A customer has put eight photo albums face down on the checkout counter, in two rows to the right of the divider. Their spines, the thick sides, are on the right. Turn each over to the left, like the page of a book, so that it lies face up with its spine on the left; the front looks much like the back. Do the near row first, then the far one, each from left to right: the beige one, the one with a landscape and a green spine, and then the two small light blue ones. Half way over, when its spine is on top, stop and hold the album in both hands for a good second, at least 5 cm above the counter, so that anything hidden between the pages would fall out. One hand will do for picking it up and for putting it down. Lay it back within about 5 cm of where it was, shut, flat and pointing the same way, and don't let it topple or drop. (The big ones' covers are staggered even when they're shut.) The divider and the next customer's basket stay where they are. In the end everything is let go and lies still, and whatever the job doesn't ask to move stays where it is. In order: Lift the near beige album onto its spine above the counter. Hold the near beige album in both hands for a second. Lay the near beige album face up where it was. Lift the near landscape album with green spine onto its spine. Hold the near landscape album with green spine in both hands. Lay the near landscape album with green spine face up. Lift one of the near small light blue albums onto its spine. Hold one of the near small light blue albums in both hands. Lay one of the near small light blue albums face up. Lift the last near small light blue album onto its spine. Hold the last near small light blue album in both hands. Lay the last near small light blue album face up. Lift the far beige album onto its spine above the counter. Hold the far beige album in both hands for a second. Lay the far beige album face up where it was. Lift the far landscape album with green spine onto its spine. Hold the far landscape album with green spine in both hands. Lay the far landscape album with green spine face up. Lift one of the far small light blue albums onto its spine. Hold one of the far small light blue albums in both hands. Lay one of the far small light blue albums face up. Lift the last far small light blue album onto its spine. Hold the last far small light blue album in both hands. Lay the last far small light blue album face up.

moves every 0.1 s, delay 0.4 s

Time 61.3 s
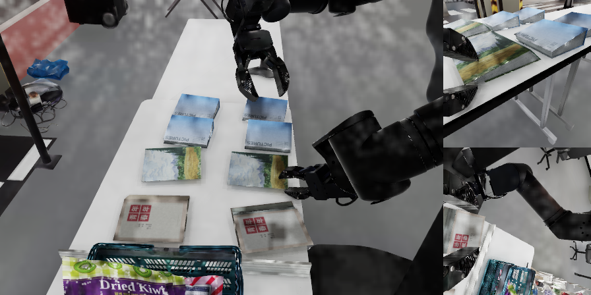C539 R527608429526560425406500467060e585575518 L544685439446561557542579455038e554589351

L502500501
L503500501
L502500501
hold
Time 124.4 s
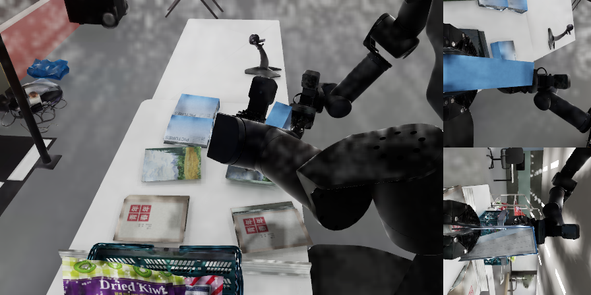C539 R545650448455492411411500545008e627601502 L529638429535560572590501456046e548568314

R499481513511500495540 L499498500
R496473505514499493540 L499498501
R499469500515497492530 L497498501
R500470498515497492519 L497498501
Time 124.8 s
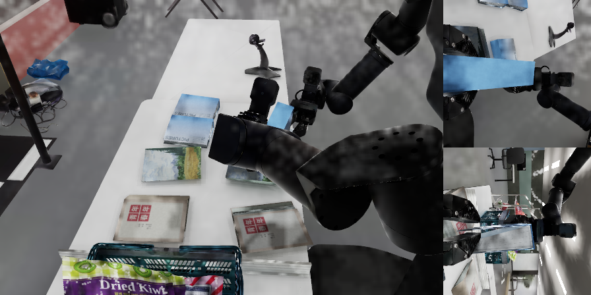C539 R547649455455496411411500545034e628594508 L530639429536560571589500455044e548568315

R498481488511497494508 L497499501
R496492480506497495500 L498499500
R498500484503498497500
R496501488
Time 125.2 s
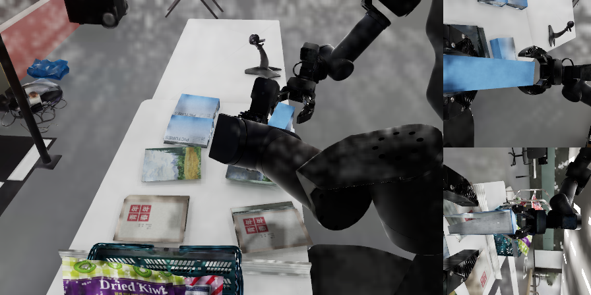C539 R542637458454519413412499547073e628574525 L531639430537560571589500454044e548568315

R496505489
R497505489
R498505491
R499505492
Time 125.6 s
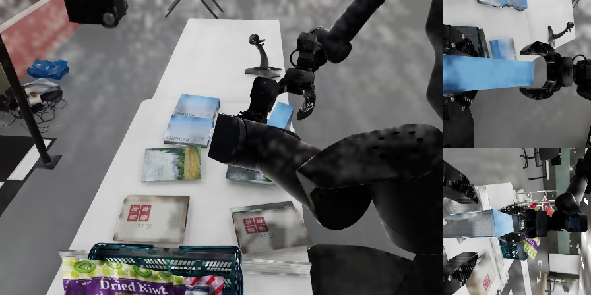C539 R540635452456525414411500545075e624564530 L530639430536560572589500455044e547568315

R499505493
R500505495
R501504496500500499460
R501504496501500499460
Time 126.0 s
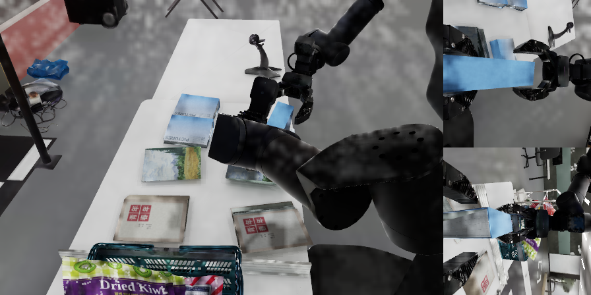C539 R538636448456526414411499545075e624567529 L530639430536560572589500455044e548568315

R502504496501499499460
R501504498500499499478
R500503500500500500489 L503500501
R501503500500500500489 L503500502
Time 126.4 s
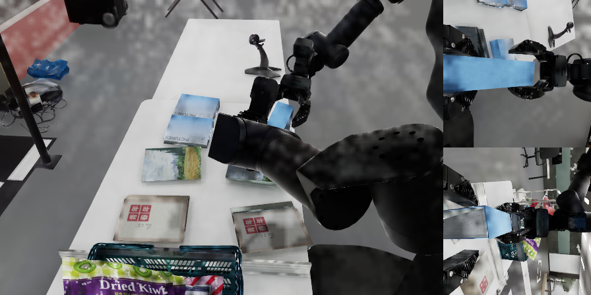C539 R537636446456525414411500545059e625569528 L530639430536560572589500455044e548568315

R501503500501500500489 L503500502
R501502501 L503499502
R501502501 L503499502
R501502501 L503499502
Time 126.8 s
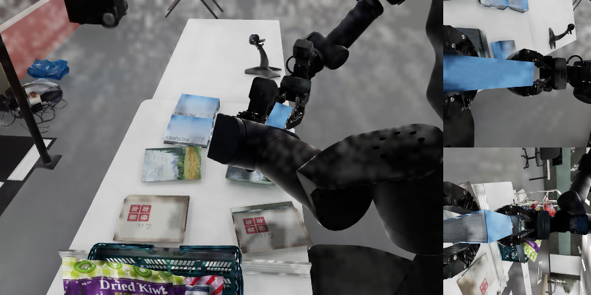C539 R537637445457526414411500545039e625570527 L529639429535560572590500456044e548568314

R501502501 L503499502
R501502501 L503499502
R501502501 L503499502
R501502501 L503499502
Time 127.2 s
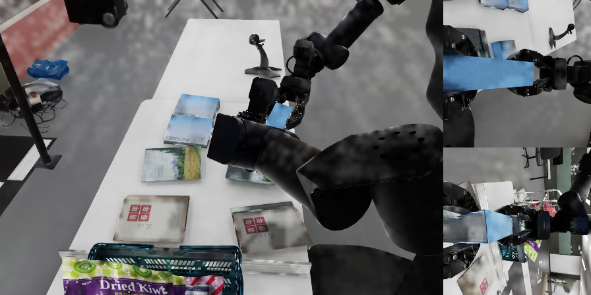C539 R537637445457526414411499545039e625570527 L529639429535560572590500456044e547568315

R501502501 L503499502
R501502501 L503499502
R501502501 L503499502
R501502501 L503499502
R501502501 L503499502
R501502501 L503499502
R501502501 L503499502
R501502501 L503499502
R501502501 L503499502
R501502501 L503499502
R501502501 L503499502
R501502501 L503499502
R501502501 L503499502
R501502501 L503499502500500499538
R501502501 L503499502500500499538
R501502501 L500501500500500500531
L496503496499499500514
L496503497
L497502498
L498501499
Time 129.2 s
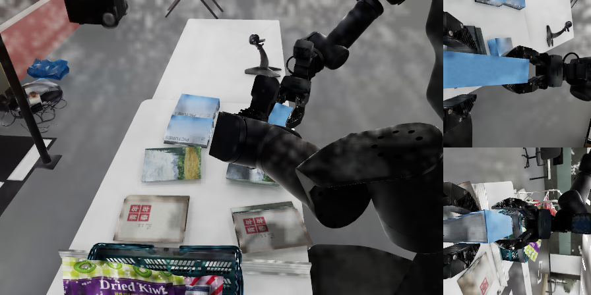C539 R537637445457526414411499545039e625570527 L531638431537559572589500454077e547568315

hold
hold
L493489486
L487478473
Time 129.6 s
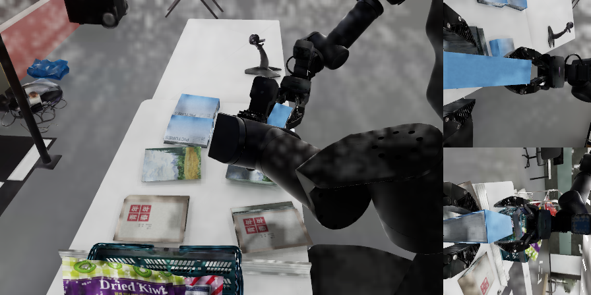C539 R537637445457526414411499545039e625570527 L530639430537559572589499455081e548568314

R501502511505503501490 L482471469
R502505523510505502490 L485470471
R504506539517507503490 L485470470
R505509550522510504490 L484470469
R508511552524510504490 L490482483
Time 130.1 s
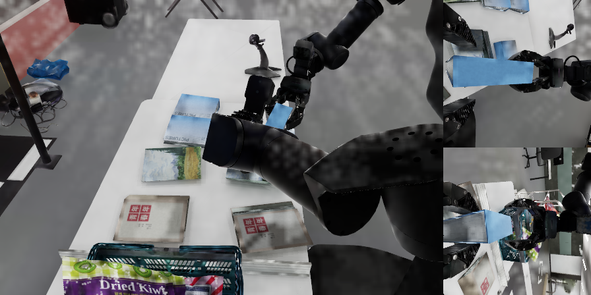C539 R537638447455529416412498547039e622564529 L526632421536560571589499455081e549564309

R513513550523509502490 L497493496
R515514552524510501490 L502499502
R510512554524511503490 L502499501
R508510554524511504490 L502499501
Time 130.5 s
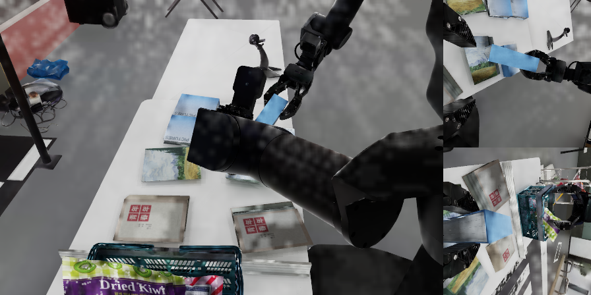C539 R536640465441545432420479556039e612546533 L520623410536560571589499455081e551559303

R507510555524511504490 L502499501
R506510553524511504490 L502500501
R506510554524512504490
R506509553523511504490
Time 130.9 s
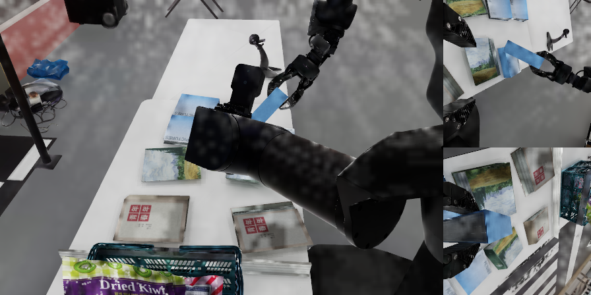C539 R540646491429562466432452556039e597528531 L520622410536560572590499455081e551558302

R506509553523511505490
R504514549522511505490
R503519545520511504490
R500524530513507503490
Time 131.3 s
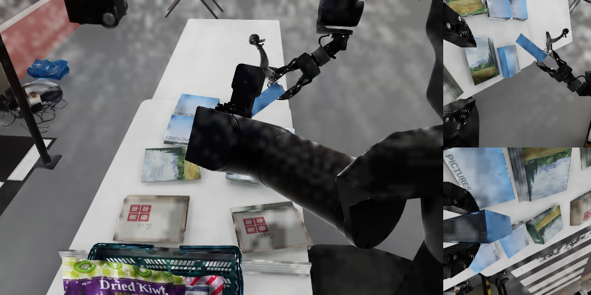C539 R542650515423563501444430545039e598528531 L520622410536560572589499455081e551558302

R498527514506503503490
R498529506502502502490
R499529505
R497519504500501501514
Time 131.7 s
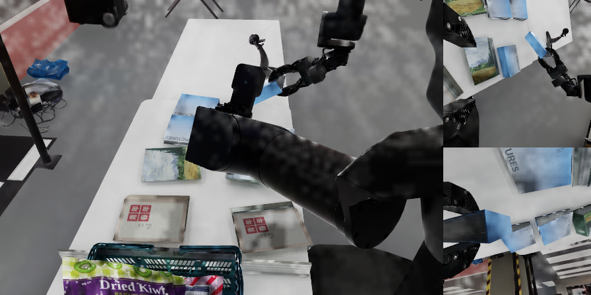C539 R544657531422557527452418532039e606538533 L520622410536560572589499455081e551558302

R496511505500501501513
R497510503501500501523
R501514501501501501516
R502517502500501500522
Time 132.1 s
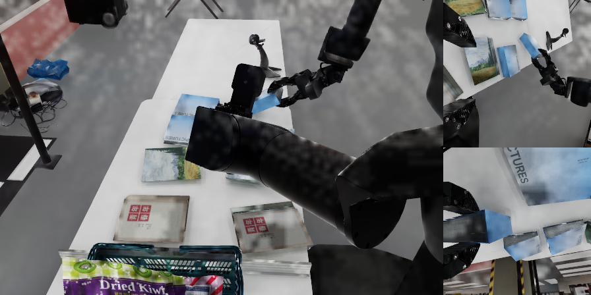C539 R545669533422555529453417530040e621554533 L520622410536560572589499455081e551558302

R500517502500500500516
R498517503500500501517
R499518502500501501511
R498514501498499489514
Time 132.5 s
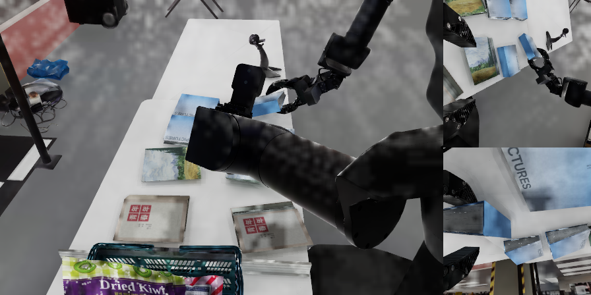C539 R545675534422555530453417530065e627563530 L520622410536560572589499455081e551558302

R496510499496496478510
R499511497496495474514
R500511496496495475510
R505507494497497484507
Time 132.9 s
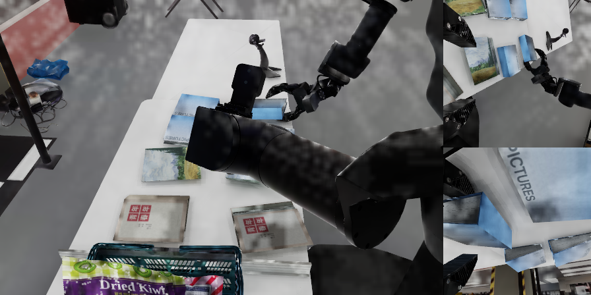C539 R544682534424559529449419530083e628567528 L520622410536560572589499455081e551558302

R511503493499499492500
R517503491499499496500
R517501492
R512501495
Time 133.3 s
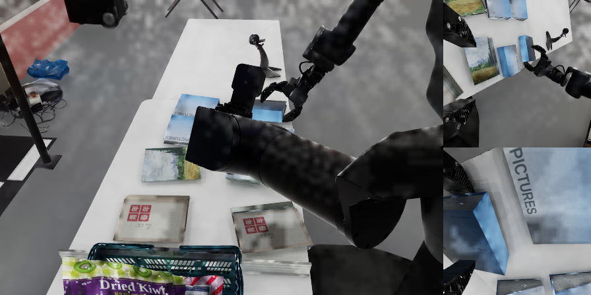C539 R545686534446582521424443530096e622561531 L520622410536560572589499455081e551558302

R506501496
hold
hold
hold
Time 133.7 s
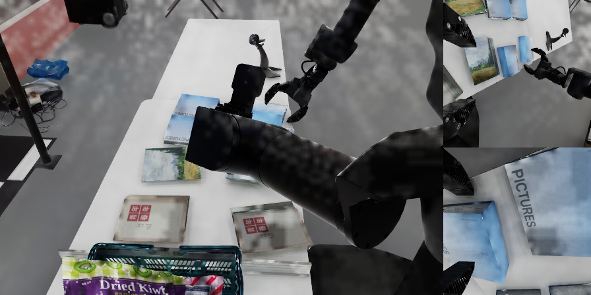C539 R550687531449584520422445530096e621559532 L520622410536560572589499455081e551558302

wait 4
R498482490497497502500 L480521491501492516460
R495464480495494504500 L461541483501484532460
R491452473494490504465 L460552474499481535465
R494452469492490503465 L464551478498483534483
